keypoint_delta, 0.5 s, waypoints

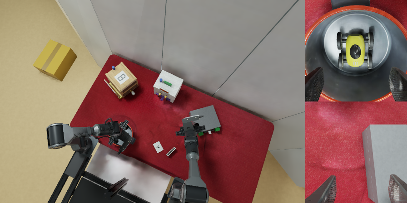R 206 1163 185, 14 85 52, 95 -26 18, 55. L -205 1185 138, 0 100 1, -57 0 -82, 71. Camera 1290, -1 96 27, 100 1 0

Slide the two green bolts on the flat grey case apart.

R638526469451506454463539465 L500500500497500497502500504
